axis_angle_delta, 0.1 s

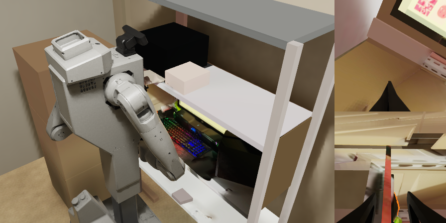R 271 248 11, 41 91 1, -1 -1 100, 40. L 401 280 317, 99 9 12, 15 -47 -87, 0. Camera -569 -1244 1307, 49 67 -56, 81 -59 0

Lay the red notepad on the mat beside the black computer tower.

right position: -0.4 0.2 -0.4; rotation: -0.67 0.74 0.04 0.6; gripper: 4.0
left rotation: -0.20 0.93 0.31 0.1
